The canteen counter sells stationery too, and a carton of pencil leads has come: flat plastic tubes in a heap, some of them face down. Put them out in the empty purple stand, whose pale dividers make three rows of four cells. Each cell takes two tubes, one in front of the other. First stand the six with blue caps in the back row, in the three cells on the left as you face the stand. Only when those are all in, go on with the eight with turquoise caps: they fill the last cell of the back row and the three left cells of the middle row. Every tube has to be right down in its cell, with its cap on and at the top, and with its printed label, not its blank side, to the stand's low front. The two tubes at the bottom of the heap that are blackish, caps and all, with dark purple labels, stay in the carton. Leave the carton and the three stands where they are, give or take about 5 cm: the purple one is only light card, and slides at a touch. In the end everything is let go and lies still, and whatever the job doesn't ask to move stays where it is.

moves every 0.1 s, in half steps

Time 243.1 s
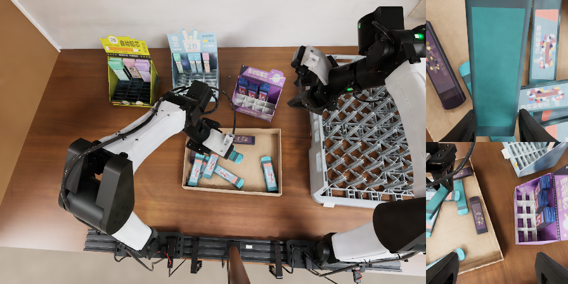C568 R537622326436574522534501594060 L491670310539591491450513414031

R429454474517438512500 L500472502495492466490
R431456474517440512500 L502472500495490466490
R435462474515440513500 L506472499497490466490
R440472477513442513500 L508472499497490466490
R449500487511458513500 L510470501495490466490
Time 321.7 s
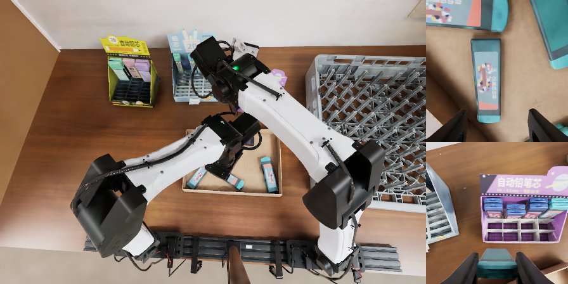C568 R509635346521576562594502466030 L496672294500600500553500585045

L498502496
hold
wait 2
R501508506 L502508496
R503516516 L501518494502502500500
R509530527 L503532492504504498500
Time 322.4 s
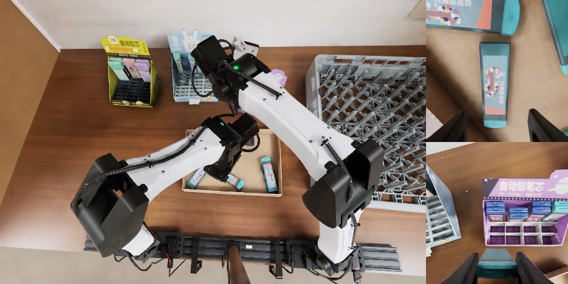C568 R509636348521575563594504465030 L494674292499600499552501585045

R511540533 L505540491506504495500
R511546533496498496490 L503538492504504498500
R509546527494498497490 L503530494504504498500
R506540522494498497490 L508524497506502497500
R503532516 L508520497506502497500
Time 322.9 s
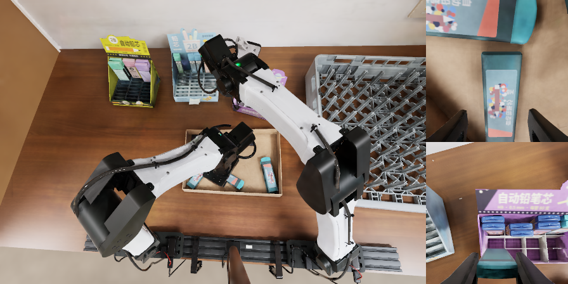C568 R512644355523575562593502463030 L493681291501600500552499585045

R499520514 L508512497
R499512512 L508504499
R499510512 L510500503
R499512512 L511498505
R499514512 L511498505
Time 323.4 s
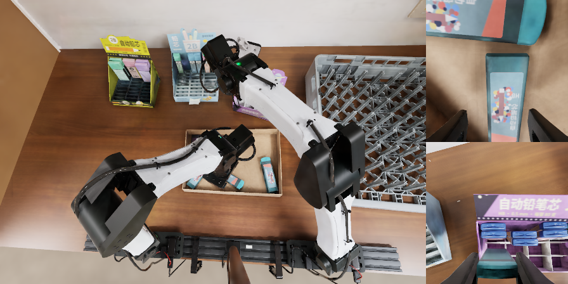C568 R513646358523575562593502464030 L493682290501600501552499585045

R499514512500496502490 L511498505
R499510508 L508498503
R500510500 L504500504
R499514494 L502500504
R499514492494498499490
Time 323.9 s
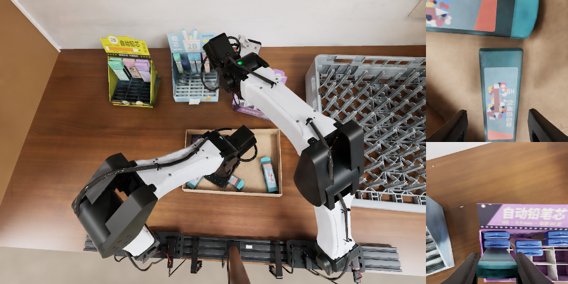C568 R513646361522574564593504464030 L494682291501600502553498585045

R499514492
R499512492
R499512492
R499512494
R499510494
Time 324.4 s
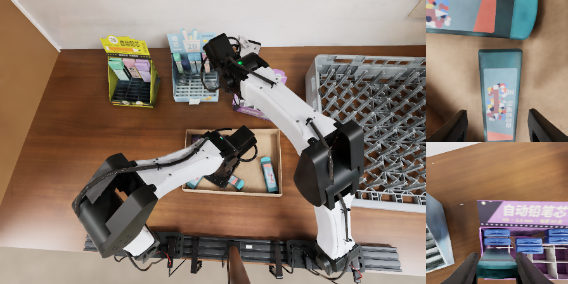C568 R512647360521575563593504465030 L494682291501600502553497585045

R500508496
R502508496
R502506498
hold
hold
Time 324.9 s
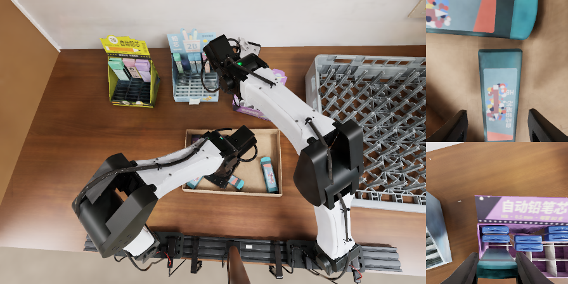C568 R512648359521576562594503465030 L494682291501600502553497585045

hold
R500504502
R500510502500500498490
R500510502
R500506502
hold
R500496504
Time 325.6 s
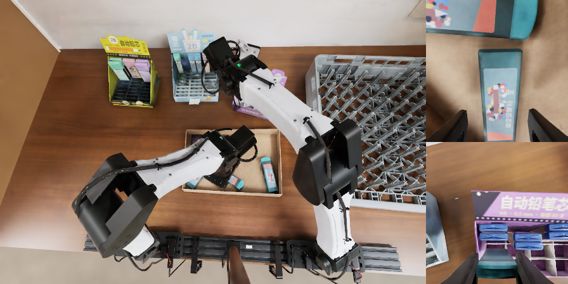C568 R513650359522576561594501465030 L494682291501600502553497585045

R500496504
R500496504
R500496502
hold
hold
R502496502
R502496502
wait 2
R500498500502504504490
R500496500503506506490
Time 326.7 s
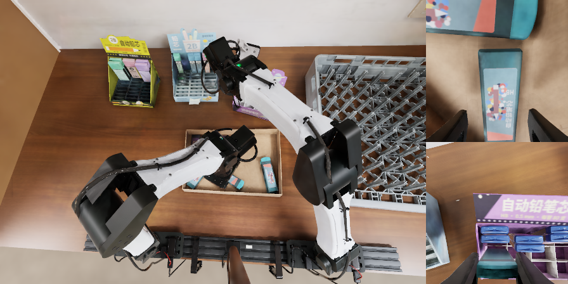C568 R513650360522576562594502465030 L494682291501600502553497585045

R500504500500506504490
R500510500498506504490
R500510500
R500516500496502500490
R498520500
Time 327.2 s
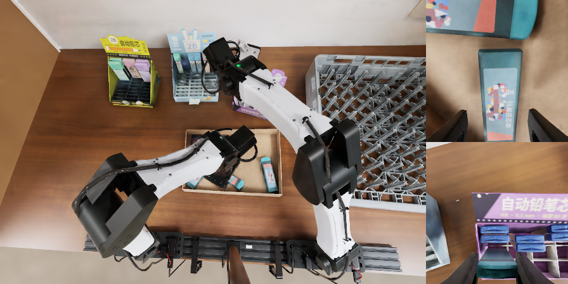C568 R513651360522576561593502464030 L494682291501600502553497585045

R498518500496500498490
R498514498
R500508500
R500506500
R500506500
R500506498
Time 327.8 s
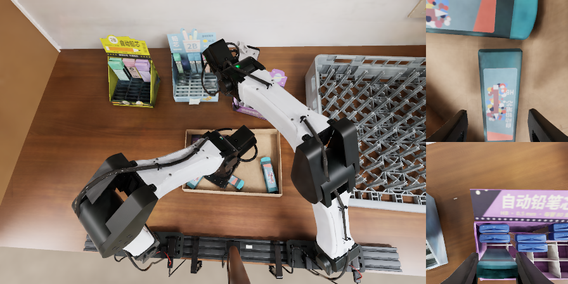C568 R512652360523576561593501464030 L494682291501600502553497585045

R500504500
R500502500
hold
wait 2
R498504500 L500504502498500498500
R498508500498500500490 L502510504496498496500
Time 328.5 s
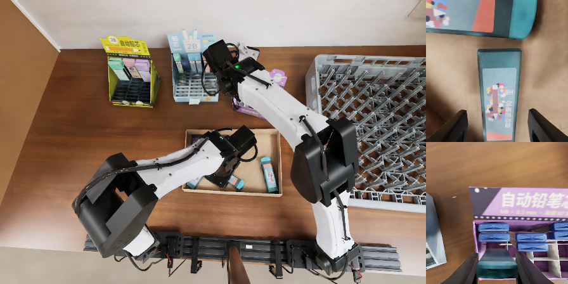C568 R513653360523577560593501464030 L495683291501600503553497585045

R498510500 L502512502494498497500
R498512500 L500514500494500499500
R498510502498500498490 L500514502
R500506500 L500510502
R498508504 L498512502496500500500
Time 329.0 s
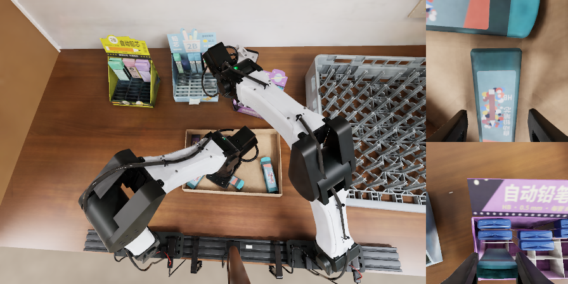C568 R512656359523578558593499464030 L495685291502600501553498585045

R501506506 L496514502496500502500
R501504506 L496512502
R501504508 L498504504
R499508510 L498498504
R501506510 L498498504
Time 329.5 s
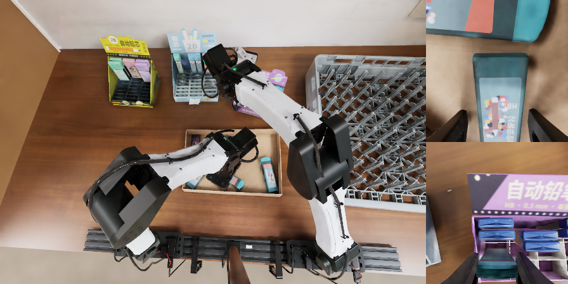C568 R512658360524578558593499464030 L495687291500600499553500585045

R501502508 L498498504
R503496506 L498498504
R503494506 L498498504
R503494506 L500498504
R503494506
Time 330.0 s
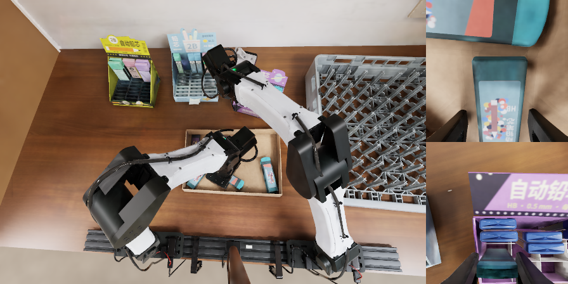C568 R512659360523578558593499464030 L495687291500600499553500585045

R504496504
R502496502
hold
hold
hold
R500498500500500500515 L500498500500500500478
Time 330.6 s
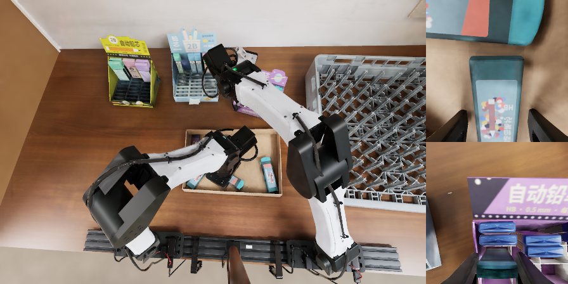C568 R512658361524578558593499463032 L495687291500600500553500585039

R500498500500500500515 L500498500500500500478
R500498500500500500510 L498500500500500500490
L498500498500500500493
L498500498500500500493
L498500498500500500493
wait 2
R495482490502500502500 L502480504502500498490
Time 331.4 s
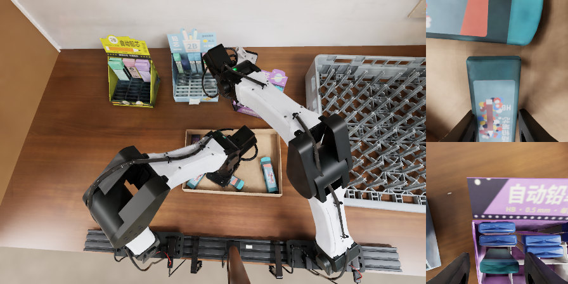C568 R512658361524578558593499463043 L495687291501600500553500585030

R490466483502500504500 L507460509504500498490
R489450467504502502500 L502436518506500495490
R486432457508504503500 L496420526505500493490
R477426450511502509517 L483428530515498487490
R475432442509502515517 L472446529522494482490
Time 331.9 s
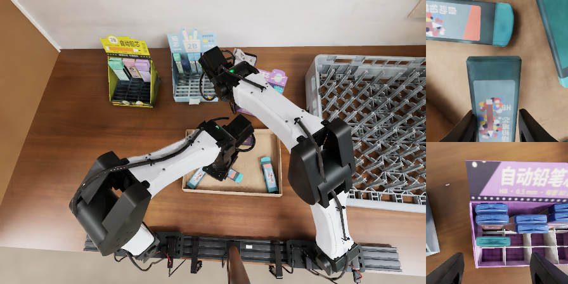C568 R511654355525578557593498463056 L494676295505600503551495586030

R485454449507508528508 L462460528526492478490
R494474456504514540500 L453470530528488477490
R492488459503514550500 L451478537528488475490
R490490457503514554500 L453482538530488475490
R492488457501516556500 L460484542530490475490
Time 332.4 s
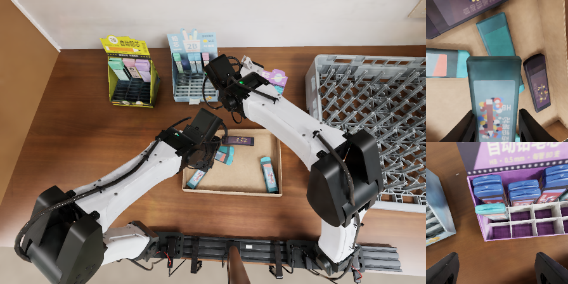C568 R510653347513580558589517457060 L486669307523593529537464585030

R494486458501516558500 L466486541528490475490
R492486459501516560500 L476486542528492475490
R492486455499516558500 L484486540528492473490
R492488455499516558500 L496486541528492473490
R490488455499516558500 L504486542526490472490
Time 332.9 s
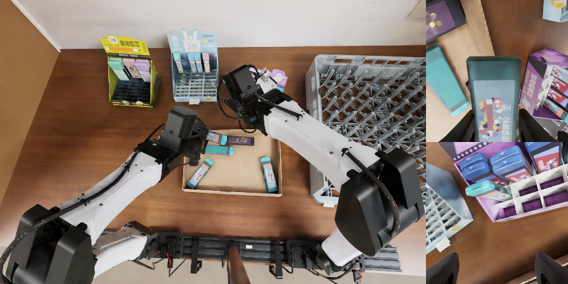C568 R511654340493579560573545448060 L482664320536575555520436574030

R492490455499516558500 L516488543524490472490
R490490455497514558500 L522490544521486470490
R492490455497514558500 L524502542518486472490
R492490455497514558500 L521512536514486473490
R491490463496508545500 L512520517505488484490
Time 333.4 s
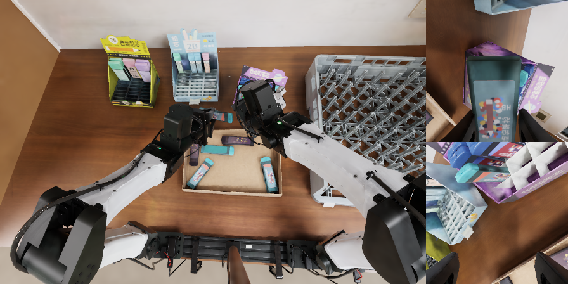C568 R511655334476573564548566443060 L488657333546551573500418557030

R491490463496508545500 L504526498493492493490
R491490463498510548500 L497524490492494497490
R492492457499512552500 L499520492494496499490
R492494457497512555500 L499520492494498499490
R486496461495512553500 L499520492
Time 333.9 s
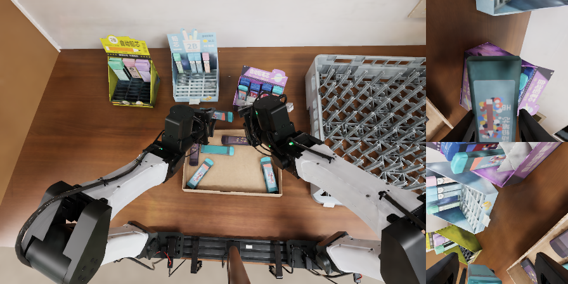C568 R511655329463562569523578442060 L488659333546551573497419559030

R485498465495510551500 L499516492
R486496473493506537500 L499510494
R482498480494500525500 L502504498
R479494486497498516500
R475496488497496510500
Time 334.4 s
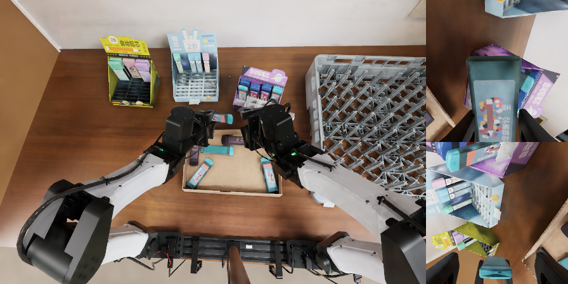C568 R510655327458556571506580440060 L488660333545552572496420560030

R475504488497496506500
R473504488497494506500
R477504490497496506500
R483504491498496504500
R485502493
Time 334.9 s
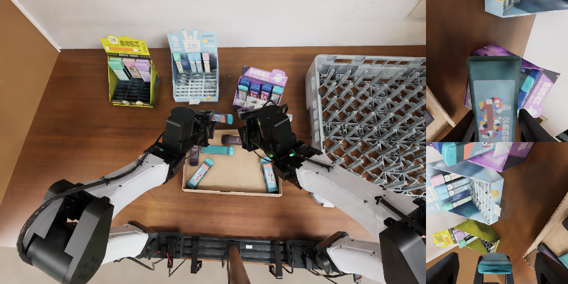C568 R508655327456556571505580440060 L488660333545552572496420560030

R485504491
R487504491
R489506493
R493506495
R495506494
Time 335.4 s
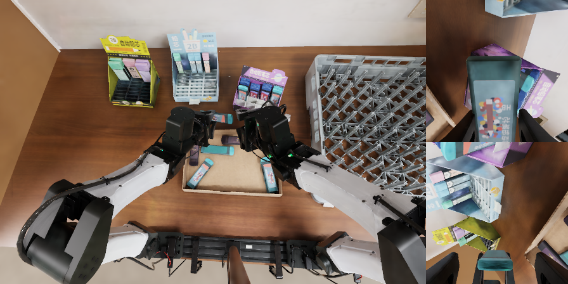C568 R507655327455555570505580440060 L488660333545552572496420560030

R497504494
R498504496
R500504496
hold
hold
hold
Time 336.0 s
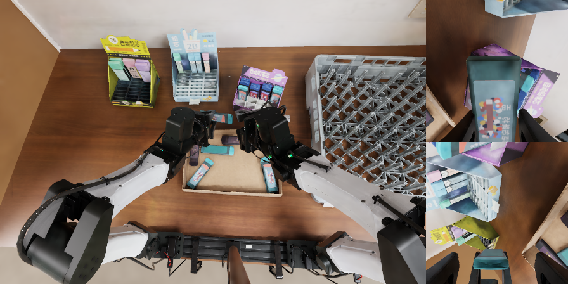C568 R507656326455556570505579439060 L488660333545552572496420560030

hold
R492498503
R484496505500498502500
R477496510
R475490516500498504500
R476480518503500506500
R474472522507500505500
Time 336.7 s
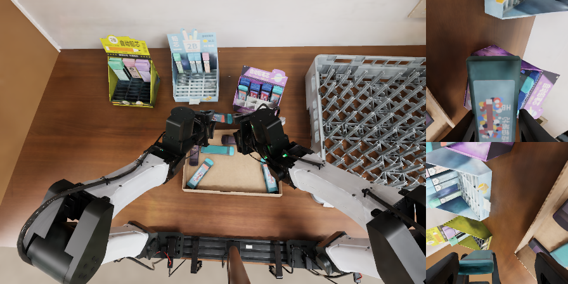C568 R504659325454558567506577437060 L487660333544552573496420560030

R472470523507500505500
R470472525507500505500
R472472523509500505500 L506498497
R478472518508500503500 L510496495
R481472514506498503500 L511496493500506498490
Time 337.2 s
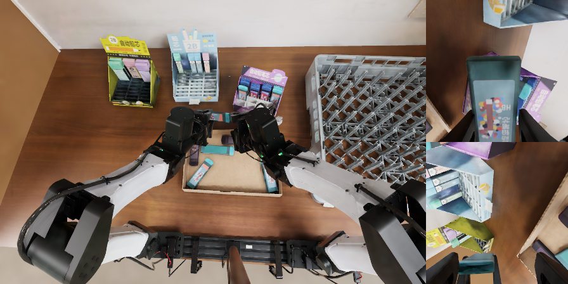C568 R503660327455558568505578437060 L486661334541553574495420559030

R483472514506496503500 L513496493500506498490
R483472514506496503500 L511496493500506498490
R483472512506496503500 L511496493500506498490
R483472512506496503500 L511496493500506498490
R481472512506496503500 L511496493500506498490
R483472512506496503500 L511496493500506498490
R483476510506496503500 L510496495500506498490
R483478508504496504500 L508496495
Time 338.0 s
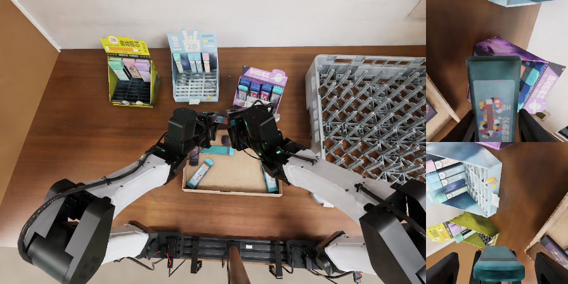C568 R500656328452555568504579439060 L491660331549552570498421561030

R500496504 L481498512502490504490
R508506501 L471498517505486506490
R510508501 L471498517505486506490
R510508501 L477498514502488504490
R510506501 L479498512502490504490
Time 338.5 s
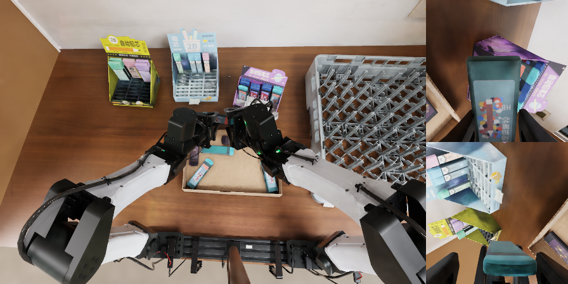C568 R499656328452555568505579439060 L490660331548552571498420560030

R508506501 L485498509502492502490
R506504501 L492498505
R506504501
R504504502
R504504500
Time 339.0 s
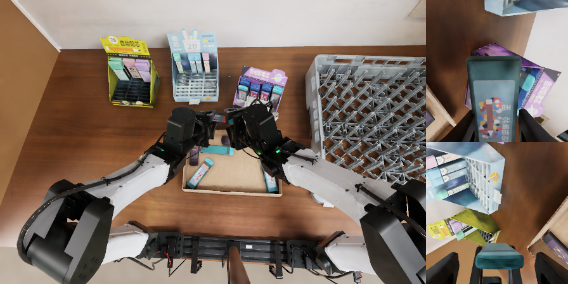C568 R499656328452555568505579439060 L488660332545552572497420560030

R504504500
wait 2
R506504499
R512508501
R516510501500498498500
R516512499
